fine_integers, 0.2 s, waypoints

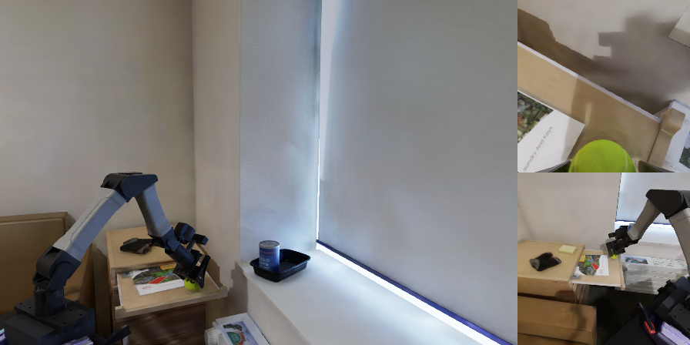R 496 -52 -9, 68 -9 -72, -12 -99 2, 74. Camera -462 -814 574, 88 45 -13, 46 -89 1
49610,-5240,-932,28603,-1564,11406,7400

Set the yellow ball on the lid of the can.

49727,-5158,-724,28592,-1462,11439,4854
